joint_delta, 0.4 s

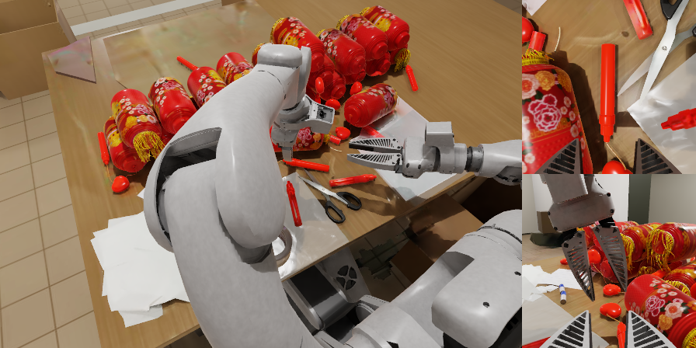R joints -134 -24 78 -163 74 -46 37, 343 -191 142, 75 63 -21, 64 -77 0, 31. L joints -66 11 133 -100 -64 4 -52, 463 -86 105, 17 -24 -96, -66 69 -29, 49. Camera 55 287 749, 48 -33 -81, -56 -83 0

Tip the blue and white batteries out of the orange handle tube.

R486496501502502514496501 L498501497500497500498501
